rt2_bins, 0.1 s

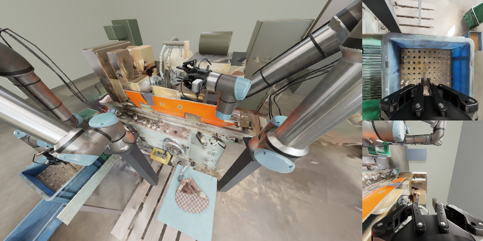R 200 56 687, 58 81 0, 0 0 100, 44. L -102 864 192, -13 5 -99, -94 30 14, 12. Camera -337 0 881, 70 8 -71, 7 -100 -4

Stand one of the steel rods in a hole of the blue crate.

0 128 128 128 128 128 128 128 127 128 128 127 126 128 254
